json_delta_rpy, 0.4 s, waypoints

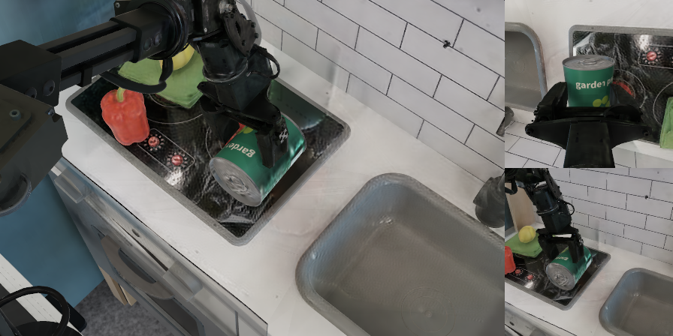R 292 18 66, 4 -25 -97, -1 97 -25, 51. Camera 23 -205 578, 41 33 -85, 63 -78 0

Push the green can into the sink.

{"arm": {"position": {"x": 16.0, "y": -53.5, "z": -6.2}, "rotation": {"roll": -4.2, "pitch": 0.8, "yaw": -3.3}, "grip": 0.99}}
